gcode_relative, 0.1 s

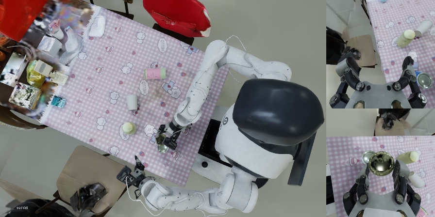R 348 163 180, 30 70 -64, 95 -18 25, 68. L 460 361 217, 80 -18 -57, -25 -97 -4, 120. Camera 328 175 1388, 6 -14 -99, -92 -38 -1

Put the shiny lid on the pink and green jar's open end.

T1 G91 G1 X2.4 Y-4.3 Z3.8 A1.9 B-2.6 C2.5 S27.4
